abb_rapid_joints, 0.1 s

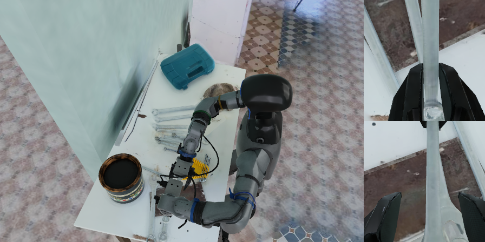R joints -80 -4 60 7 54 54 6, 236 176 72, 12 70 -71, 99 -5 12, 50. L joints -59 98 -66 1 -22 -2 -67, 243 262 69, 8 -27 -96, -99 5 -10, 12. Camera 121 562 980, 15 -59 -79, -97 -24 0
T_ROB_R: MoveAbsJ [-79.8,-3.9,60.4,7.4,54.3,54.4,6.0], vmax, fine, tool0;
T_ROB_R: g_MoveTo 49.8;
T_ROB_L: MoveAbsJ [-59.1,98.4,-66.5,1.2,-22.3,-2.4,-67.2], vmax, fine, tool0;
T_ROB_L: g_MoveTo 12.0;

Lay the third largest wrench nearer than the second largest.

T_ROB_R: MoveAbsJ [-80.0,-5.5,58.7,4.7,55.9,56.7,5.3], vmax, fine, tool0;
T_ROB_R: g_MoveTo 50.3;
T_ROB_L: MoveAbsJ [-59.1,98.4,-66.5,1.2,-22.3,-2.6,-67.1], vmax, fine, tool0;
T_ROB_L: g_MoveTo 0.0;
